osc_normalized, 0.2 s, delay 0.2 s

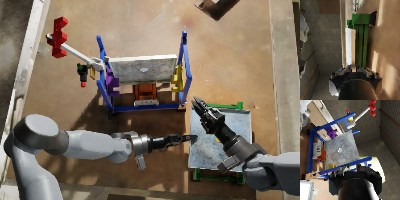R 468 -65 258, 75 64 -15, 31 -16 94, 21. L 389 -97 61, 25 -96 -14, 0 14 -99, 12. Camera 156 56 1149, 32 3 -95, 8 -100 0

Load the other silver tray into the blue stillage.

[-0.090, -0.304, -0.039, 0.112, 0.130, -0.079, 0.59, 0.000, 0.000, 0.000, 0.000, 0.000, 0.000, 1.00]
